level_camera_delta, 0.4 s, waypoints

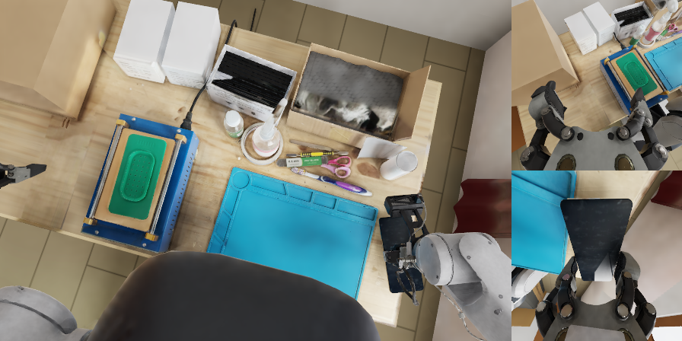R 320 867 -28, 0 100 0, 99 0 10, 70. L -408 652 171, 51 60 62, 76 2 -65, 121. Camera 913, 0 98 18, 100 0 0

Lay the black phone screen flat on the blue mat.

R401502491500534500484
